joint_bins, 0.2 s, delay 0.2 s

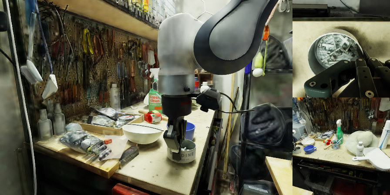R joints 0 -1 13 -149 -1 148 13, 421 92 28, -2 0 -100, 2 100 0, 4. Camera 316 479 253, 44 -88 -17, -90 -44 -2

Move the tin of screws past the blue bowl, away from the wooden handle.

128 128 128 128 128 128 128 7
